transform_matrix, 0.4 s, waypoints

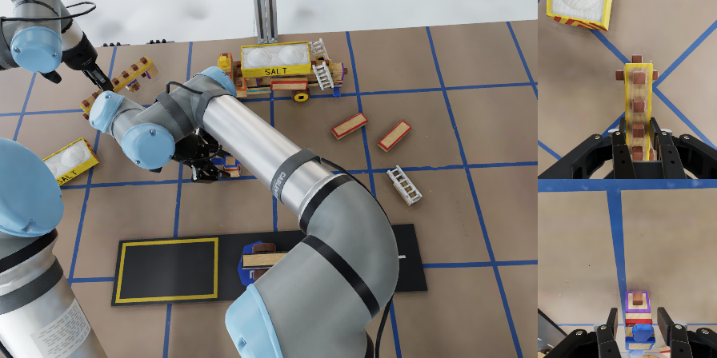R 571 113 40, 0 -58 -81, 100 0 0, 51. L 794 431 80, -1 -1 -100, 72 69 -1, 32. Camera 197 -27 807, 40 4 -92, -3 -100 -6
right matrix: -0.002 1.000 -0.003 0.571 0.814 0.000 -0.581 0.113 -0.581 -0.004 -0.814 0.040; gripper: 0.051
left matrix: -0.692 0.722 -0.005 0.794 0.722 0.692 -0.006 0.431 -0.001 -0.008 -1.000 0.080; gripper: 0.032

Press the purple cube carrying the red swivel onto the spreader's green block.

right matrix: -0.001 1.000 0.000 0.571 0.814 0.001 -0.580 0.103 -0.580 -0.001 -0.814 0.024
left matrix: -0.692 0.722 -0.005 0.794 0.722 0.692 -0.006 0.431 -0.001 -0.007 -1.000 0.080; gripper: 0.000
